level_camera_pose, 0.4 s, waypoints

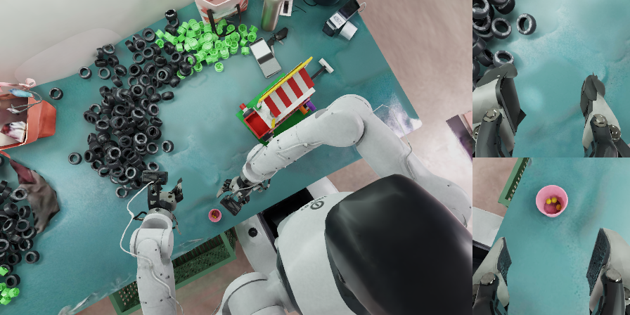R -34 1138 -114, -51 61 -60, -75 2 66, 74. L -220 1007 -36, 1 76 65, 100 0 -2, 56. Camera 1265, 0 100 4, 100 0 0
R491784221449561440425502566074 L445752241501576565600500498056

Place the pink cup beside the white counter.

R486800216449557436422500563075
